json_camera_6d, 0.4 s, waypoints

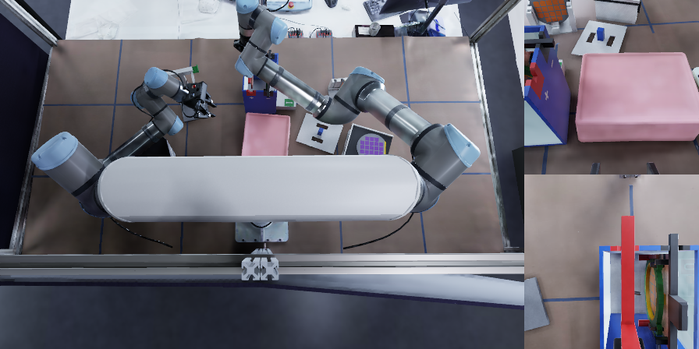R -50 -511 1362, 0 21 98, 100 4 -1, 14. L -215 -281 1399, 58 23 78, -10 97 -22, 42. Camera 1607, -1 -21 -98
{"right": {"position": [-0.050, -0.511, 1.362], "rotation": [0.040, -0.976, 0.213, 0.999, 0.038, -0.013], "gripper": 0.014}, "left": {"position": [-0.215, -0.281, 1.399], "rotation": [0.810, -0.049, -0.584, -0.098, 0.971, -0.217], "gripper": 0.042}}

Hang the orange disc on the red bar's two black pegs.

{"right": {"position": [-0.048, -0.493, 1.443], "rotation": [0.042, -0.976, 0.214, 0.999, 0.039, -0.016], "gripper": 0.000}, "left": {"position": [-0.215, -0.281, 1.399], "rotation": [0.811, -0.049, -0.584, -0.097, 0.971, -0.217], "gripper": 0.042}}
